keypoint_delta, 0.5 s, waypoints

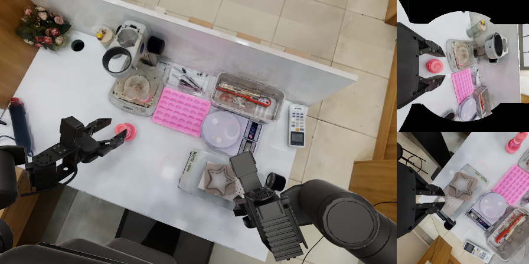R 134 602 -85, 0 100 1, 94 -1 35, 20. L -270 674 131, 40 71 58, 82 0 -57, 61. Camera 780, 0 99 17, 100 0 0

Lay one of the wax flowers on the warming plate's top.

R500518495488499494509500502 L500500500504500498496500503
